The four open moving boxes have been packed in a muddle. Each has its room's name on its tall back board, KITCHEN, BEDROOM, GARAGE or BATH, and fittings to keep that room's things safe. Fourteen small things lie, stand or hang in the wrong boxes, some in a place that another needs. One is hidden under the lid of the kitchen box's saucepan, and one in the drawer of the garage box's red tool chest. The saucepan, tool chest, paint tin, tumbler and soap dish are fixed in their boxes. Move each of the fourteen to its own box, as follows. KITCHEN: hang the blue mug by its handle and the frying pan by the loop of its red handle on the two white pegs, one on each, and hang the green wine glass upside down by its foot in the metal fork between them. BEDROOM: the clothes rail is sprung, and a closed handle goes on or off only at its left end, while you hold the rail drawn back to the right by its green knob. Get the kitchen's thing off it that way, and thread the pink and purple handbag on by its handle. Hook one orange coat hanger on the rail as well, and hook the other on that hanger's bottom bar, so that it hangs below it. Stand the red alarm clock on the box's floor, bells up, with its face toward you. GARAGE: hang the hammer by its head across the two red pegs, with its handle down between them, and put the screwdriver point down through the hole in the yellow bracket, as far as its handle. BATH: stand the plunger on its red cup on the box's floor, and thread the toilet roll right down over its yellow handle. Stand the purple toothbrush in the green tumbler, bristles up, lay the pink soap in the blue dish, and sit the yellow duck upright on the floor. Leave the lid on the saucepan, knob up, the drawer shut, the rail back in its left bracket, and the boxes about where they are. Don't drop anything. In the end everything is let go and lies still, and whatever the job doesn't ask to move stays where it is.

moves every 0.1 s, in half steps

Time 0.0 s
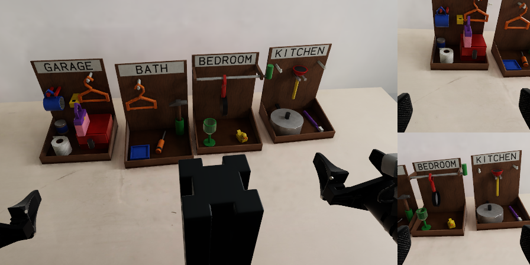C541 R560588336481511598598509518100 L417603323499527596600491504100

R503498510494502498460 L504496504492502499460
R507494518488504497460 L507494510486506499460
R509498541476508492460 L517498523470510500460
R512498561471510490460 L526500536458514501466
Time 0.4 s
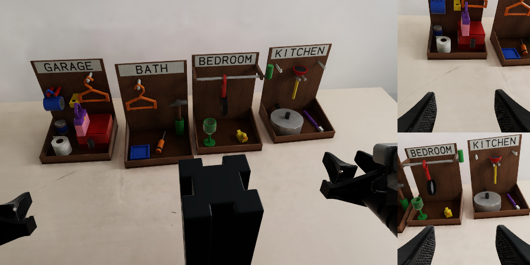C541 R561591340483524596598509515046 L419605324502541591600491502047

R513506581467510488472 L537506552452516505479
R514512593469510488488 L546512563452518505493
R517518609475508486500 L557520576455520507500
R518524621477508486500 L567526584459520511500
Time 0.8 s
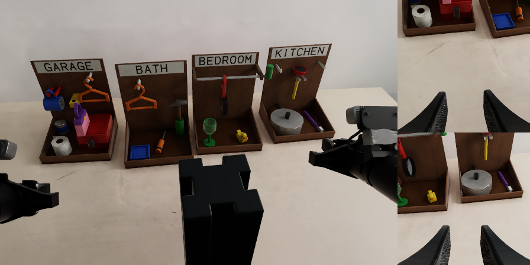C541 R563596354490546588600506508027 L426609333508567574600494494033

R519528636485504487500 L578532597467518512500
R521530644491502489500 L585538608473516512500
R523532650501500492500 L593542614481512511500
R520536654504498494500 L597544618487510509500
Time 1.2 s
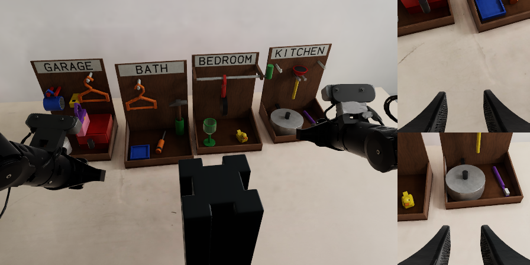C541 R566605377495556583600500506027 L438616349508580559599501486033

R520532656514496497500 L599544619496506506500
R520532656518496497500 L599544621
R520530654524494500500 L599544619506502498500
R520530654528492502500 L601546619508502497500
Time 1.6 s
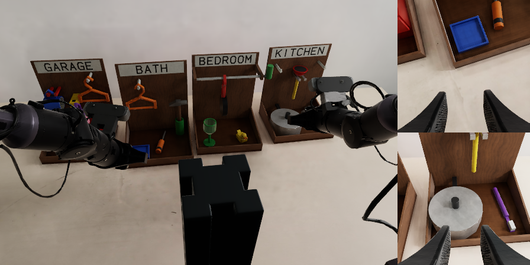C541 R569614401494551586600499508027 L453625369506581558599503485033

R521528650532490502500 L597546614510502493500
R521528646534490502500 L595544612513500491500
R515520615530492502500 L572534589513500491500
R509512585524492502500 L552524567510498493500
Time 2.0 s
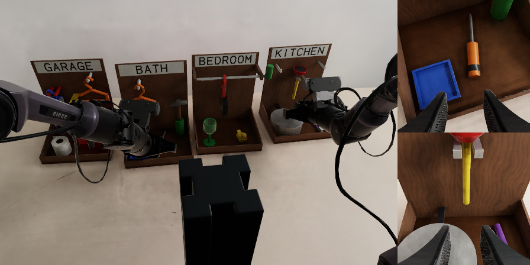C541 R572622422489539591599499512027 L465634385508578562599501486033

R503498546516494501500 L528510538506500496500
R502490524512496501500 L517500519
R503484510508498501500 L511496509
R505484508506500500500 L510496505
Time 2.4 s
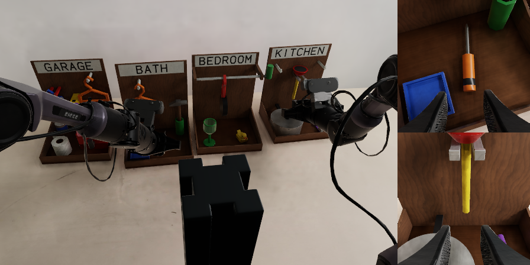C541 R572623426487536592599499514027 L467635388508577563599500487033

R505486508506500500500 L510496505
R505484508506500500500 L510498505
R504488506 L508498505
R502492502 L506498502
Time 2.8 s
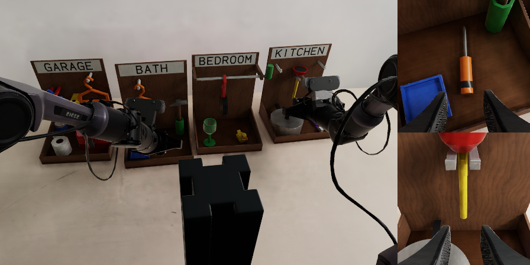C541 R572622427487534593599499514027 L468634389509577564599500486033

hold
hold
hold
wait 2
R487506517496498498500 L495514516500496498500
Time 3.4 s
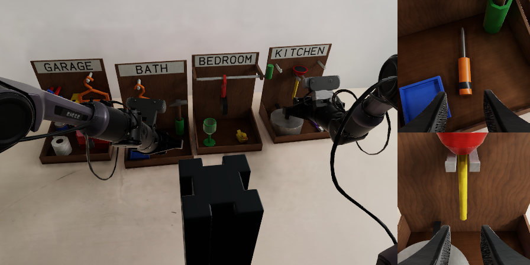C541 R572621427487533593599499514027 L468635389509576564599500485033

R476512535494498498500 L490526531500494498500
R475518550492498497500 L491538542500494498500
R476528555492498499500 L495540544
R487526545494500502500 L500532534
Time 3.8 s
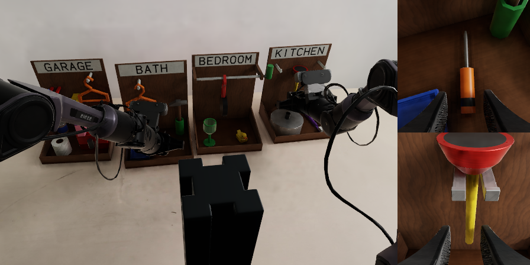C541 R570622435486533593599498515027 L468641394508577564599500487033

R494520534 L504524524
R499512518498502500500 L503512512
R499508508 L504504506502500500500
R498508500
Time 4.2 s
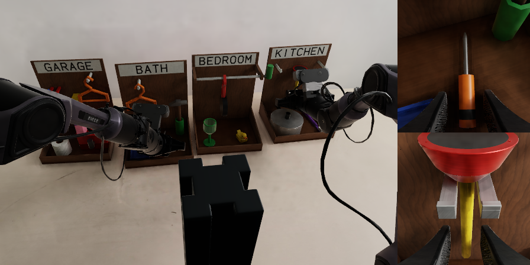C541 R570623439487533593599499514027 L469644396508577564599500487033

R496508500
R496506500498500500473 L500496502500500498474
R496508500498500500473 L498498500500500498474
R496506500498500500487 L498498500500500500487
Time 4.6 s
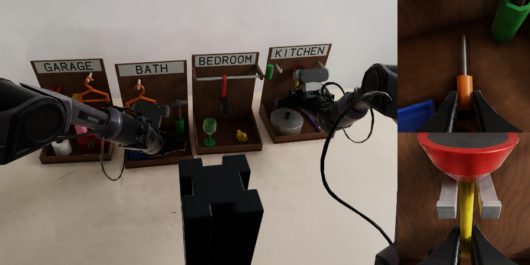C541 R570623439487533593599499514008 L469643397508576564599500487013

R496506500498500500493 L498498500500500500494
R496506500498500500493 L498498500500500500495
R498506500498500500493 L498498500500500500495
R500506498
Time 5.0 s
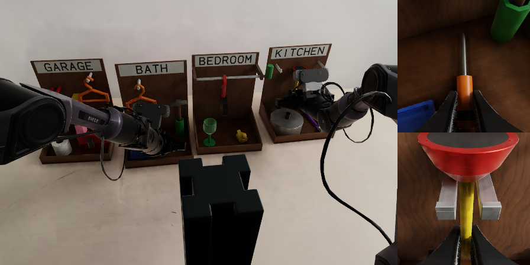C541 R570623439487533593599499514008 L469643397509576564599500487013

R500506498
R500506498
R500504498
R500498498 L494476502502498500490
R500488498 L490454503504496500490
R500490498 L496446502502498500490
R500490498 L502448498500502500490
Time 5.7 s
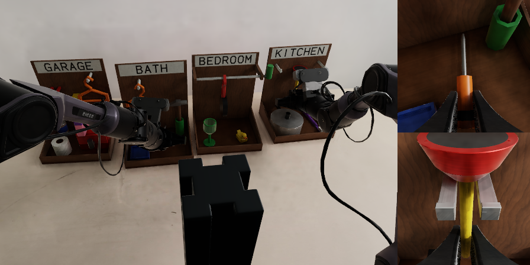C541 R570623439487534593599498514008 L470638396510576564599499486013

R500490500 L500468498
R500490500 L498480502
R498490500 L496488504
R498490500 L494490504
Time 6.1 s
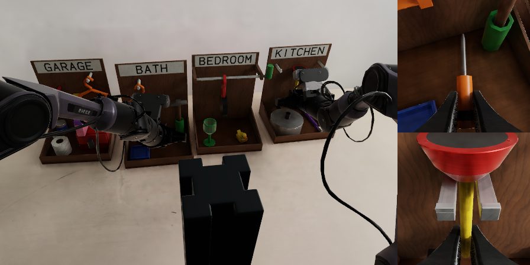C541 R570623439487535593599498514008 L470636396511577563599498485013

R498490500 L494490506
R498492500 L496490506
R498492500 L498492504
R498492500 L498494502
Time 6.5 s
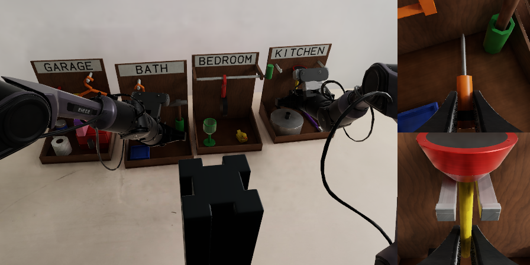C541 R570623439488535593599499514008 L470635396510576564599499486013

R498492500
R498494500
R500496500
R500498500
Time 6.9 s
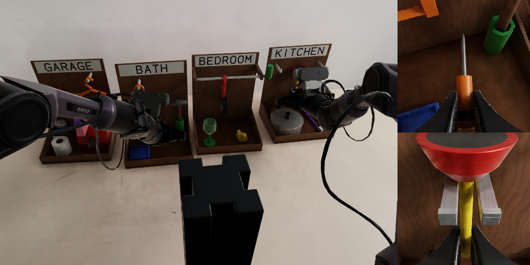C541 R570623439487535593599498514008 L470635397510576564599499486013

hold
R498494500 L508498476495492492490
R500490500 L513496453491486485490
R500488500 L504474432484466471490
R500486500 L497456420481454459490
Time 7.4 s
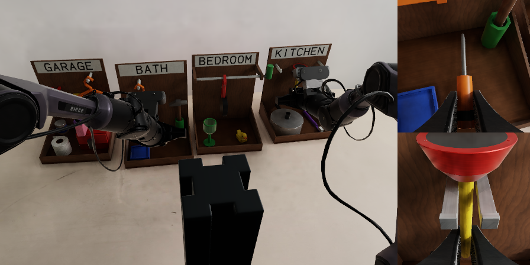C541 R570621439487534593599499514008 L470631390510577562599489497013

R500492500 L479442424481442451490
R500496500 L466438432481438449490
L455438453483438449490
L448438473485436449490
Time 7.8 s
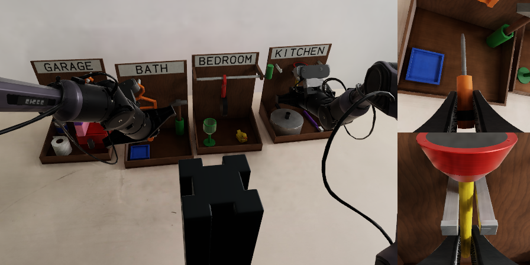C541 R570621439487534593599499514008 L467618381512579560587463532013

L435446488487436451490
L428458493485434451490
L424468497485436453490
L426472501485436453490
